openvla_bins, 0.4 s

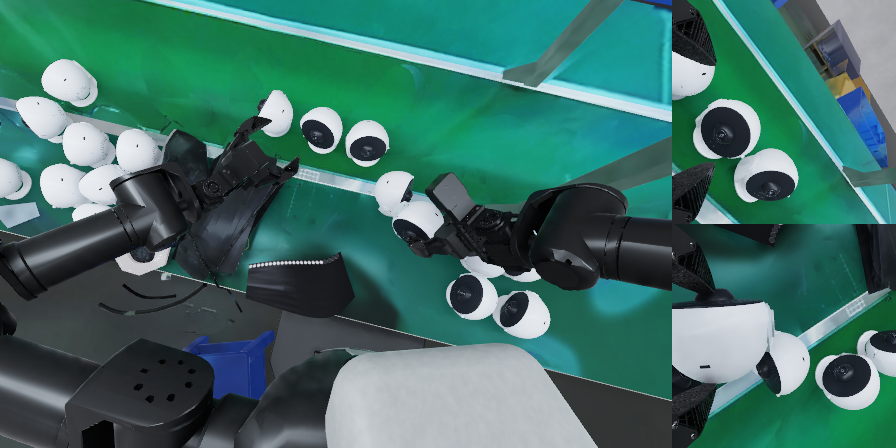R 196 -1 746, -24 -12 96, 71 -70 9, 85. L -113 -199 775, 53 -59 61, 60 77 23, 92. Camera 932, -1 -17 -99

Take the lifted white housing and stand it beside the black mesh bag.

87 93 95 157 124 77 206 160 151 75 113 132 173 255
